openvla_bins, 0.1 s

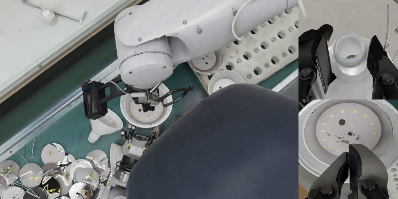R -8 0 690, 0 33 94, -19 -93 32, 0. L -5 36 790, 29 -95 -6, -95 -30 4, 32. Camera 1049, 0 -16 -99

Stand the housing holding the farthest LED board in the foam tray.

129 124 127 122 126 140 63 128 128 128 128 128 128 0
